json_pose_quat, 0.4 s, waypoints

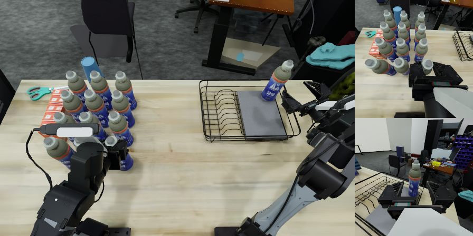R 513 -489 204, 92 39 3, 38 -92 9, 92. L 280 198 219, 83 -2 -56, -1 -100 2, 38. Camera -2 -5 848, 50 -2 -86, -1 -100 1
{"right": {"position": [0.513, -0.489, 0.204], "rotation": [0.111, -0.676, -0.167, -0.709], "gripper": 0.092}, "left": {"position": [0.280, 0.198, 0.219], "rotation": [0.013, 0.882, 0.000, 0.472], "gripper": 0.038}}

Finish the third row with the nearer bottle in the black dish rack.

{"right": {"position": [0.522, -0.487, 0.175], "rotation": [0.134, -0.696, -0.135, -0.692]}, "left": {"position": [0.281, 0.208, 0.230], "rotation": [0.002, 0.868, 0.013, 0.497], "gripper": 0.000}}
